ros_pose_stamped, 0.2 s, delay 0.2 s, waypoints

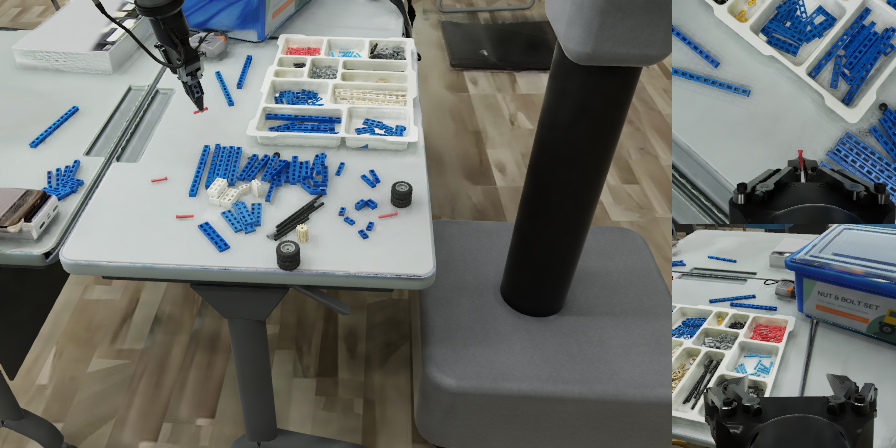R 290 -334 122, 78 19 -60, 23 -97 -1, 88. L 601 53 61, -14 -13 -98, -65 76 -1, 3. Camera 326 934 568, 5 -77 -64, -100 -7 0
right_pose: {position: {x: 0.2899, y: -0.3343, z: 0.1218}, orientation: {x: -0.888, y: -0.103, z: -0.444, w: 0.058}}
right_gripper: {position: 0.0878}
left_pose: {position: {x: 0.6014, y: 0.0534, z: 0.0606}, orientation: {x: 0.341, y: -0.935, z: 0.037, w: 0.089}}
left_gripper: {position: 0.0031}

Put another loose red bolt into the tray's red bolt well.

left_pose: {position: {x: 0.5777, y: -0.0023, z: 0.0679}, orientation: {x: 0.426, y: -0.894, z: 0.078, w: 0.111}}
left_gripper: {position: 0.0000}
